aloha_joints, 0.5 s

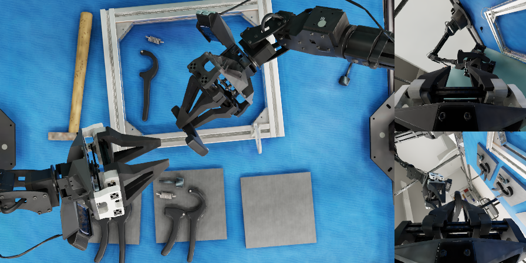R joints -28 14 25 96 66 -11, 36 10 213, -63 75 -19, -24 -42 -88, 15. L joints -15 -20 46 111 27 10, -18 55 278, 20 -95 -24, 59 31 -74, 41. Camera 1 -3 836, 2 -1 -100, -2 -100 1
[-0.260, -0.348, 0.808, 1.929, 0.471, 0.179, 0.65, -0.483, 0.244, 0.442, 1.669, 1.147, -0.194, 0.23]

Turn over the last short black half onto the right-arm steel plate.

[-0.257, -0.355, 0.804, 1.921, 0.475, 0.166, 0.65, -0.479, 0.249, 0.444, 1.683, 1.157, -0.215, 0.00]
